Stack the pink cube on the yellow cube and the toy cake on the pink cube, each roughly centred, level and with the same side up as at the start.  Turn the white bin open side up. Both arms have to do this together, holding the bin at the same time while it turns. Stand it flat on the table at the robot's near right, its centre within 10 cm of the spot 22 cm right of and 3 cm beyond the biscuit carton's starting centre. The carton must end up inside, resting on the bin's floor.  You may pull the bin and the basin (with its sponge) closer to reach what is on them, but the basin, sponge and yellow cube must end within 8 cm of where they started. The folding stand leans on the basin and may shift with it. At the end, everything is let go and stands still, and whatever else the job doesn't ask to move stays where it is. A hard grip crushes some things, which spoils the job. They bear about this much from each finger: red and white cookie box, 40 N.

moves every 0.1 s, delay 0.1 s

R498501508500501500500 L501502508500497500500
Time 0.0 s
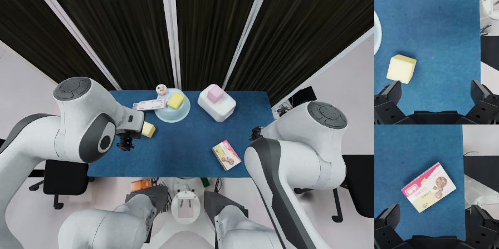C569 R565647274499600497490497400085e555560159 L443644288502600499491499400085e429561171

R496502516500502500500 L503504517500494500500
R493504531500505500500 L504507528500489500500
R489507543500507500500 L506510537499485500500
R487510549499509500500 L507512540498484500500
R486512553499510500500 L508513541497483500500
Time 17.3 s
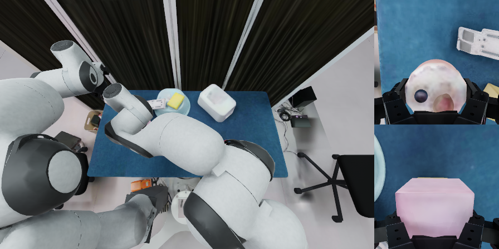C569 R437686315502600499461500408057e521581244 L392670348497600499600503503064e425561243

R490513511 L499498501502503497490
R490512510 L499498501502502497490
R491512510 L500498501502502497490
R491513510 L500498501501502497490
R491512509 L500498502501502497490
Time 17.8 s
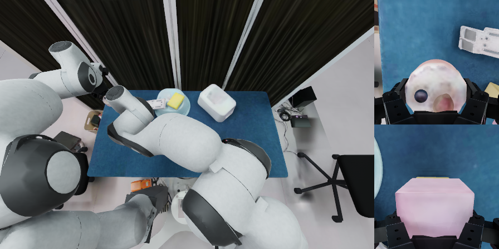C569 R436689316502600499461500408057e520582245 L391670347497600499600503503064e425561243

R491510509 L500498503501502497490
R491507509 L501498503501502497490
R491505509 L501498503501502497490
R491503509 L501498503501502497490
R491503509 L501498503501502497490
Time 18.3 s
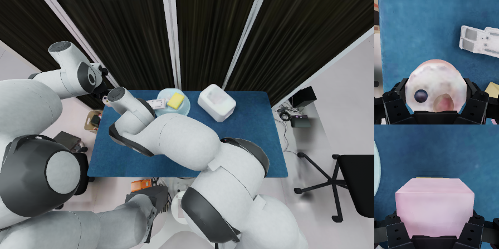C569 R436691316502600499461500408057e520583245 L391670347497600499600503503064e425561242

R492503508 L501498503501502497490
R494503506 L501498503501502497490
R496502504 L501498503
R498501502 L501498503
L502499503
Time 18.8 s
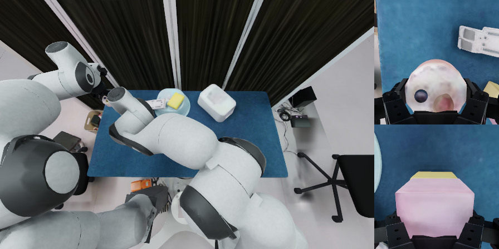C569 R434692318500600500461500408057e519584246 L390670347500600500600500502064e425561242

L503499503
L502499503
L502499503
R500499500500500500528 L502499503
R500499500500500499528 L502499503
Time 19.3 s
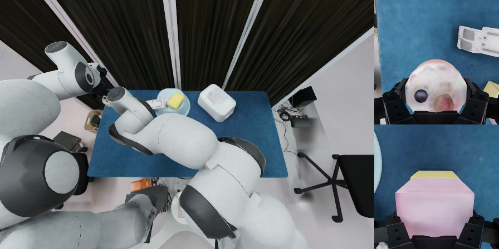C569 R434692318500600501461500408057e519585246 L391669347500600500600500501064e425561242

R500500500500500499528 L502499503
R501500500499500500521 L502499503
R501492499499500500513 L501500502
R502483499499500500505
R502468499500503500500
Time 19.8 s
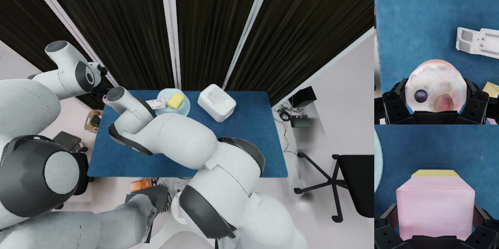C569 R433691319499600501461501408085e519584246 L391669347500600501600500501064e425561242

R503456496500506500500
R505457493499506500500
R509453491500511500500
R512451489500516502500
R513459488500515502500
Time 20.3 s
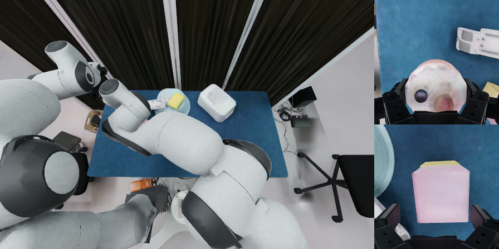C569 R432677322497600506451504413085e521580243 L391669347500600501600500501064e425561242

R528469487500518502500 L507501495
R542479485501521503500 L515501490
R549489485501522503500 L526501481
R551495485501521504500 L536500473
R551498484501519505500 L542498466
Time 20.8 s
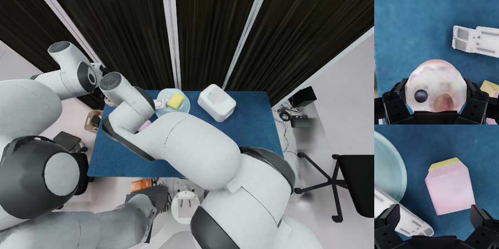C569 R439669323496599511433505426085e525573238 L395670346501600499600499500064e425560241

R539499484500513504500 L533496472
R538499484500513504500 L532496470502498502490
R536498484500514505500 L532497469503498503490
R539499485501515506500 L536499466503498503490
R534498485500513505500 L531499470502498503490
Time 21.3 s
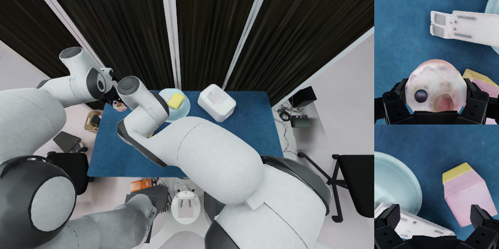C569 R451670323493599515419503441085e531567232 L409670337503600498600497499064e429557233

R541499485501516506500 L531498470502498503490
R547499486501520507500 L530498470503498503490
R553499486502523509500 L531499469503498504490
R558500486502525510500 L533500468503498504490
R558499485502526510500 L531501469503499504490
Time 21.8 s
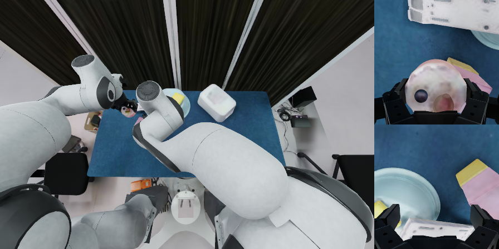C569 R464671324489597521408497462085e537562227 L422670329503600498600497500064e432554224

R557500484501526511500 L529502471503499504490
R555499483501526511500 L525503473503499504490
R554500483501526512500 L523504475503498503490
R553500483501526512500 L516506480503498503490
R553500484501526512500 L509509485503498503490
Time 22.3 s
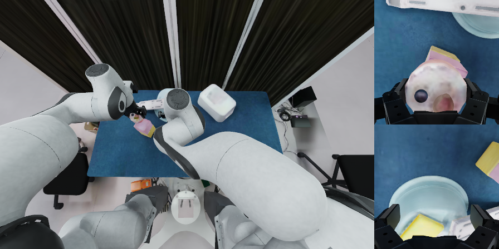C569 R480671324484595527401486490085e543558221 L432671321503600498600497499064e433553218

R552500484501525512500 L504510490503498503490
R551500485501525513500 L501511493503498503490
R550501485500526514500 L501511495503499503490
R550501485500526514500 L501511496503499503490
R550501485500525514500 L502511497502499503490
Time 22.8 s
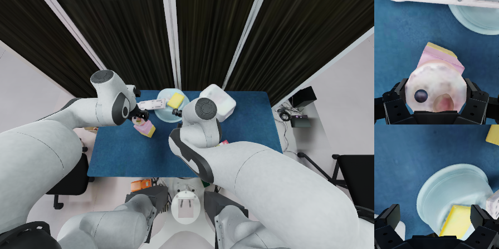C569 R496672325478591535407470521085e548556216 L434674319502600498600498500064e434553217

R550501486500524513500 L501511497502499502490
R550501486500522513500 L501510498502499502490
R549501487500522513500 L501509499502499502490
R548501487500521514500 L501508499502499502490
R545501487499520514500 L501507499502499502490
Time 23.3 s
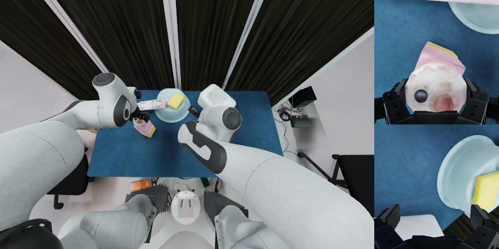C569 R515673325474586543428453551085e550555212 L434676318502600499600498500064e434553218

R543500487499520515500 L501507499502499502490
R542500487499520516500 L501507499502499502490
R540500488499519517500 L501507499502499502490
R538499489499518518500 L501507499502499502490
R536498491499517519500 L501507499502499502490
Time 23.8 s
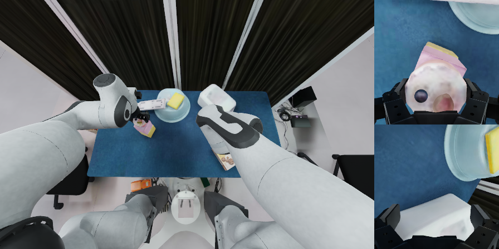C569 R532674324472582550456443569085e553554211 L434677318502600499600498500064e434553218

R537497492499517520500 L501506499502499502490
R538497493500517521500 L501506499502499502490
R538496494500517521500 L501506499502499502490
R539497493500517521500 L501506499502499502490
R538496493499517522500 L501505499502499502490
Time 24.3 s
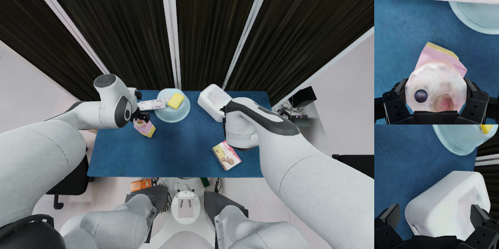C569 R549675325468577555488439578085e557554211 L434678319502600499600498500064e434553219

R538497492499517523500 L501505499502499502490
R538497492499518524500 L501505499502499502490
R538499492499518524500 L501505499502499502490
R537500493498518524500 L501505499502499502490
R533505496498517524500 L501505499502499502490
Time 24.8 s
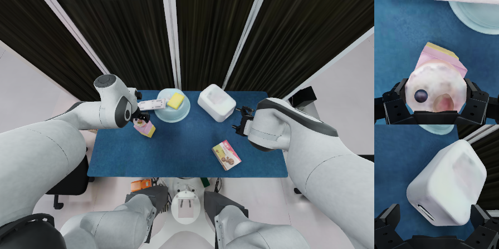C569 R565675325464571561518441579085e561554211 L434678319502600499600498500064e434553219

R530510498497517525500 L501504498501499502490
R524519503497516525500 L500503498
R521525507497516525500
R513532513497515523500 L497500500
R507535515497514521500 L497499500
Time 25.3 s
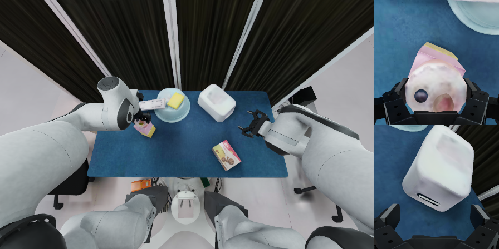C569 R578681324458562567553457573085e564556218 L435679318501600500600499501064e434553219

R502534516498511518500 L497499500
R499523513499508512500 L497499500
R498518512500506510500 L498499500
R497513511501505509500 L498499500
R495510511502504508500 L498499500
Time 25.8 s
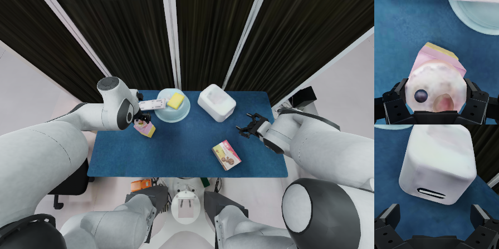C569 R579691327457560568564468569085e563561230 L435679318501600500600499501064e434553219

R495509509502504508500 L498499500
R495509508502504507500
R496508508502504507500
R496507508502503507500
R496506508502503506500
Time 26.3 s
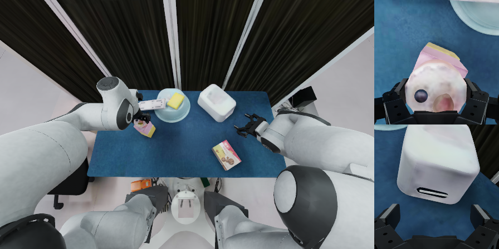C569 R578696329456558569568472567085e563564235 L434679318501600500600499501064e434553219

R497504507502503506500
R497501506503503505500
R497499505503502504500
R497497504503502504500
R497496504503502504500
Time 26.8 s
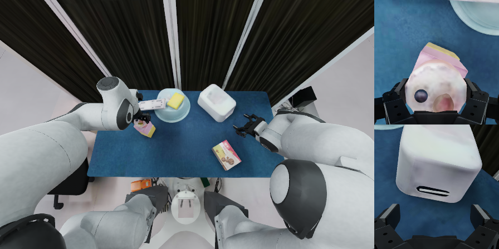C569 R578698330456558569570474567085e563565238 L434679318500600500600500501064e434553219

R497496504503502504500
R497496504503501503500
R497496504504501503500
R497496503503501503500
R497496503503501503500
R497496503503501503500
R497496503503501503500
R497496503503501503500
R498497502503501503500
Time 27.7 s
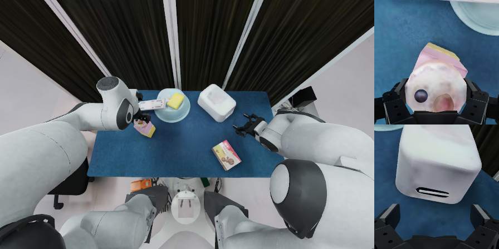C569 R577698331455557569571475566085e563565238 L434679318500600500600500501064e434553219

R499497501503501502500
hold
hold
hold
hold
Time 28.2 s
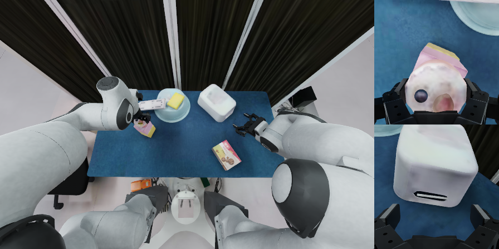C569 R577697331455555571572475565085e563565238 L434679318500600500600500501064e434553219

R499501498
R499501498
R500501498
R500500498
R500500498
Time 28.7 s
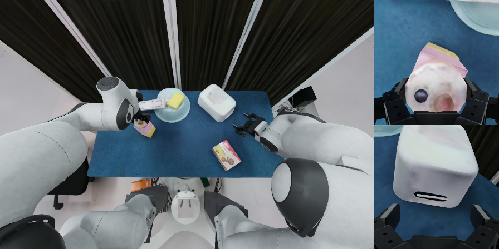C569 R577697331455554571572474565085e563565238 L434679318500600500600500501064e434553219

R499500498
R499500498500500500460 L500500500500500500521
R498500497500500500460 L500500500500500500521
R498500497500501500460 L500500500500500500521
R498500497500501500460 L500500500500500500514
R498500496500501500460 L500492500500500500505
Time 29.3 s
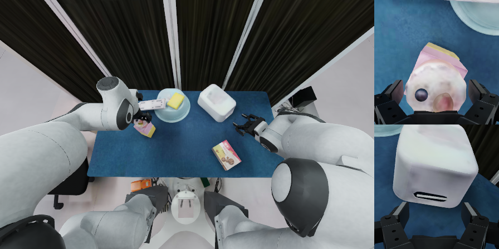C569 R577697332455554571572474564059e563565238 L434679318500600500600500501082e434553218

R499500496499500499460 L500483500
R499499496499500499460 L500469500500499500500
R499499497499500499463 L500457499
R499499497499500499472 L500461500500498500500
R499499497499500499480 L511467510500496498500
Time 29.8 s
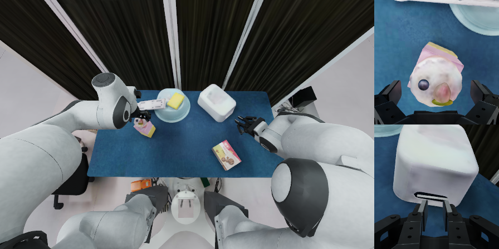C569 R577697331455554572572475564015e563565238 L434672318500600501600500502085e434553214

R499499496499500499489 L521475519499494497500
R499499496 L527482523498494496500
R499499496 L535492529497494496500
R499499497 L541501534497493495500
R499499497 L544509538497493494500
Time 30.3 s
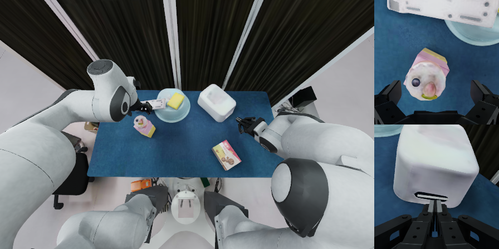C569 R576697331455554572572475564001e563565238 L440662323501600504600499508085e434553212

R499499497 L536511531496494495500
R500499497 L536512533497494494500
R500499497 L537511536497493494500
R500498497 L542510540498492493500
R500498498 L536509534498494494500
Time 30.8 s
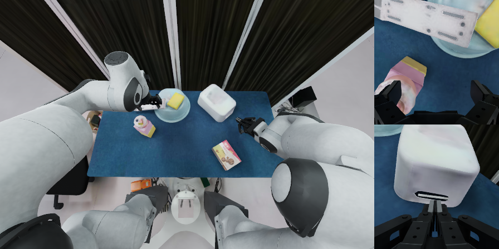C569 R576698331455554571572475564001e563565238 L451664332504600503599495516085e436554222

R500498498 L538511535498494494500
R499498498 L539512537498493494500
R499498498 L543512540498492493500
R499498498 L536511534498493494500
R500498498 L538512536498493493500
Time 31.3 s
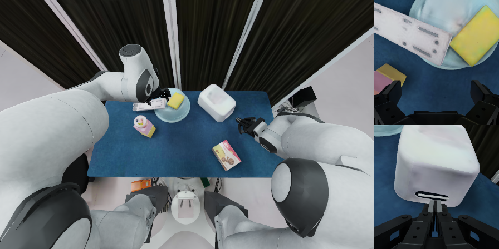C569 R576698331455554571572475564001e563565238 L462665342508600503597492524085e438556232

R500498498 L539512537498492493500
R499497498 L543512541498492492500
R499497498 L537511534498494493500
R499497499 L539512535498493493500
R499497499 L540513537497492493500
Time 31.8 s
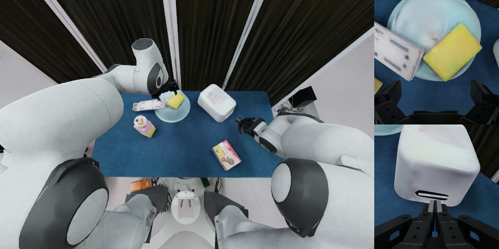C569 R577698331456554571572475564001e563565238 L472667352511599504594488532085e440561242

R499497499 L544513540497491493500
R499497499 L537512533497493493500
R499497499 L539513534497494493500
R499497499 L540513535496493493500
R499497498 L543513538496492492500
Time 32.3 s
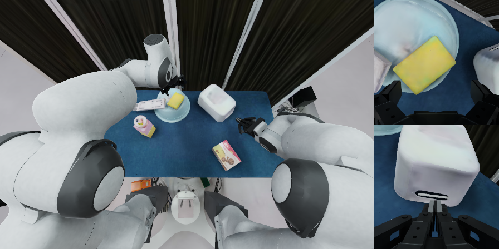C569 R577697331456555571572474564001e563565238 L484670363515599505590484541085e444567252

R499498498 L537512531496494493500
L538513532496494493500
L539513533495493493500
L543513537495492492500
L536512531496494493500
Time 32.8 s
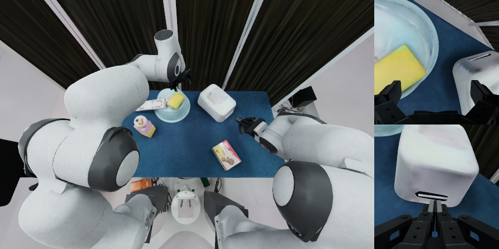C569 R576697331456554571572474564001e563565237 L495671373519598506585480549085e447574261

L538515532496494493500
L539516533495494493500
L542517536495494493500
L535516531496495494500
L535523530496495494500
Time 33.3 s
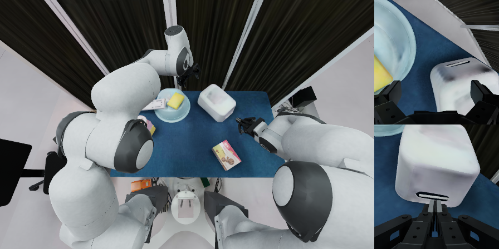C569 R576697330456555571572474564001e563565237 L507674382523597506581478555085e452585269

L533527528496494494500
L531529526496494493500
L528528524496495494500
L522527519496496494500
L517525514497497495500
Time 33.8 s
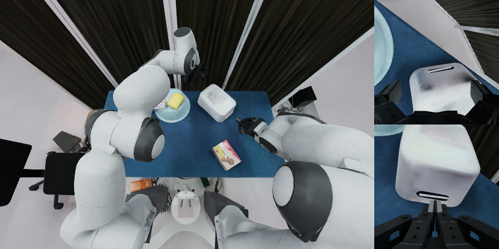C569 R576697330456555571572474564001e563565237 L515680389525597506577476559085e456595275

Re505500499 L513523511497497495500
Re505500499 L511520508497497495500
L510518507497498495500
L509517507498498496500
R502499502 L509517506498498496500
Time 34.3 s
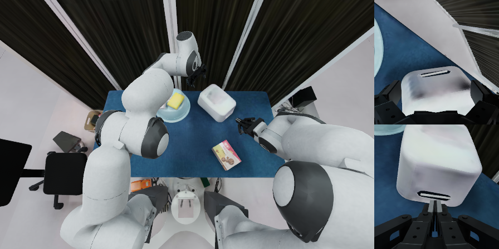C569 R576697330456555571572475565001e564565237 L518685391527596505575476562085e458602278

R502499502 L509517506498498496500
R502499502 L509515506498498496500
L507512506498498496500
L506510506499499496500
L505509505499499496500
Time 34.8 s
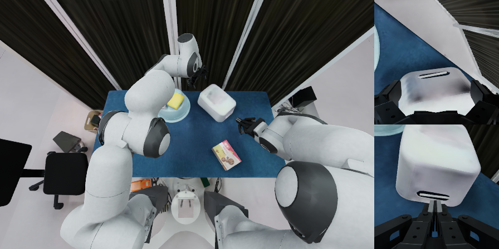C569 R576697330456555571572475564001e564565237 L519688391527596505574476563085e458604279

L505509505499499496500
L505509505499499496500
L505509505499499496500
L505509505499499496500
L505509505499499496500
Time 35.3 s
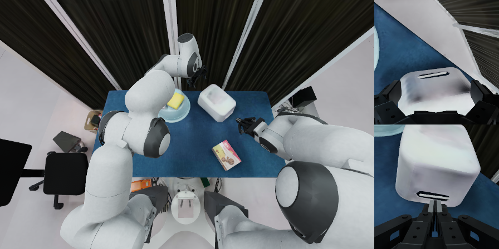C569 R576697330456555571572475564001e565565237 L519688391528596504574476563085e458605279

L504508505499500497500
L502506504
L501503503
hold
hold
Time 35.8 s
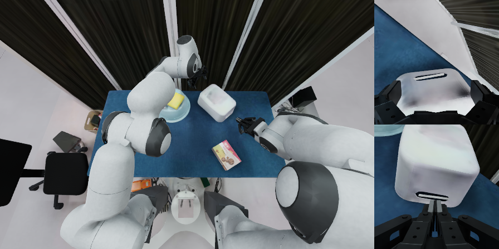C569 R576697331456555571572474564001e565565237 L520691392530595504572475564085e459607280

hold
hold
hold
hold
hold
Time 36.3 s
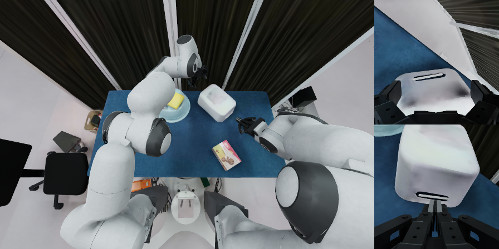C569 R576697331456555571572474564001e565565237 L520690393530595504572474564085e459608280

hold
hold
hold
hold
R498504503 L501504499500499500460
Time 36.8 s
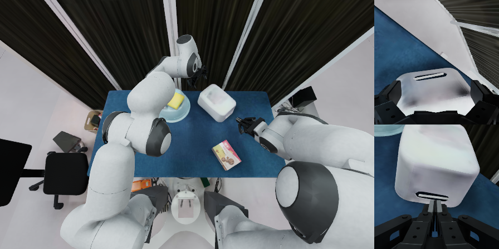C569 R576697331456555571572474564001e565565237 L520690392530595504573474563085e459608280

R496506507 L503508499500499500460
R493510513 L506515498500499500460
R491513518 L509520498500499500460
R490515521 L511522498501499500460
R489516523 L512522500502498500460
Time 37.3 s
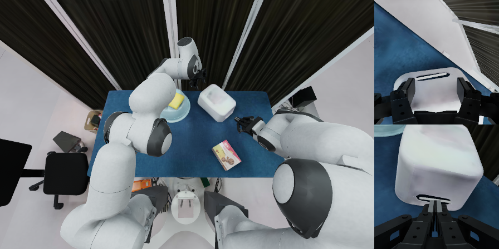C569 R574699334455555571571475565001e564566239 L521695391530595502573476563043e459609281

R489515522 L512518500502498500460
R490513521 L511515499502498500467
R491510518 L510509499502498500476
R493507516 L508505500502497500486
R494505513 L507502499502497500500
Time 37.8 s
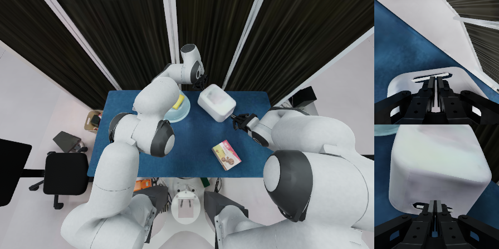C569 R570702339454555570571475566001e563570244 L525700389530595502574475563003e461612281

R494503511 L506501498502497500500
R494502510 L506501496502497500500
R494502510 L505501495501497500500
R494502510 L505501493501497500499
R494502510 L505501492500497500499
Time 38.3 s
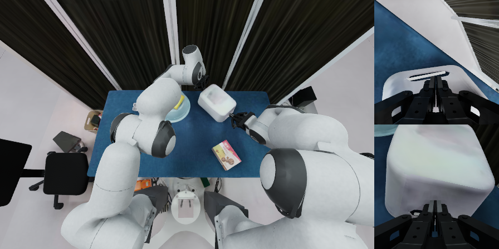C569 R569703341455555570571474566001e562571245 L527701389531595503574474562002e462612281

R492496511 L506495489500497500499
R491490512 L507488487500497500499
R490479512 L508477486499497500499
R489468511501501502499 L508467484499497499499
R490454508506500500499e500480472 L509457481498499492499
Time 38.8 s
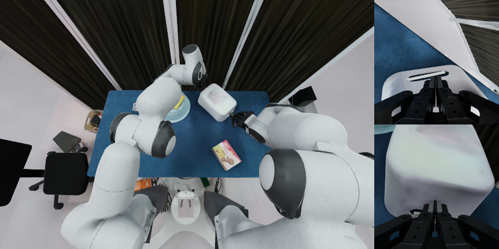C569 R569702343457556570571473565001e562570245 L527699390531595505574473562002e462611280

R491443504511499498499 L510451476496501486499
R492438498515497496499 L511451471494504479499
R493437492518496495499 L513453466493507475499
R495441488519496494499 L516459462493509474499
R495446485520496495499 L518464460494511474499
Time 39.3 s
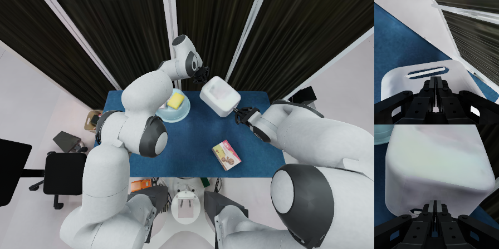C569 R572686343460551576566459563001e563564235 L528681389552585502567457561002e455602279

R496456485517496497499 L517472464495510479499
R496464485515496499499 L515478468496509484499
R495473488511497500499 L513484473496506490499
R494479491509498501499 L511487477497505493499
R492483494506499502499 L509490480498503496499
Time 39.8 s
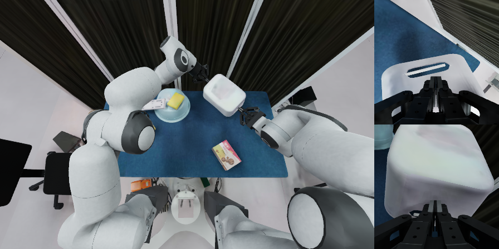C569 R574678339460543581561447559001e564559227 L530675385568573495562446557002e448599280

R491485496505499503499 L507492481498503497499
R491486497505499503499 L506493482498502498499
R491487498505499503499 L506494482498502499499
R491487498505499504499 L506494483
R491487498504499504499 L507494483
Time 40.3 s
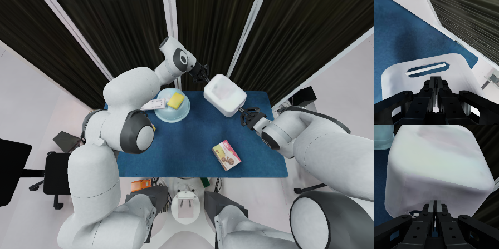C569 R574677338460543581560446559001e564559226 L531674385569572495562445557002e447599280

R492487498504500504499 L507494483
R492488498504500504499 L507494483
R492488498504500504499 L506494483
R492487498504500503499 L506494483
R491487499504499503499 L506495483
R490487499504499503499 L505496484
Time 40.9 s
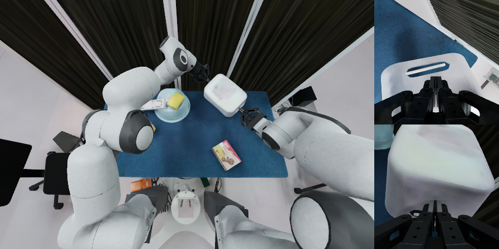C569 R575677338460543581561446559001e564559226 L531674385569572495562445556002e447599280

R490487499504499503499 L504497484
R489487499504499503499 L504498484
R489487499504499503499 L504498484
R489487499504499503499 L505498484
R489487499504499503499 L505498485
R489486500504499504499 L505498486
R488486501504499504499 L505500488
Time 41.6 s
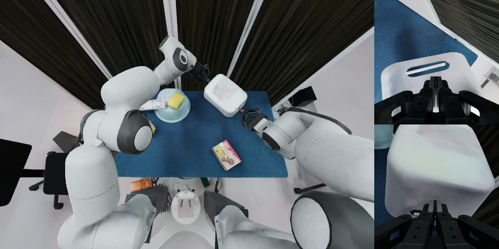C569 R575677338460543581561446558001e564559225 L531672384570572494562445556002e447598279

R489489502504499503499 L506502489
R490491503503499502499 L507503489
R491493503503499502499 L507504489
R492493504503499502499 L507504489
R492494504503499502499 L507503490
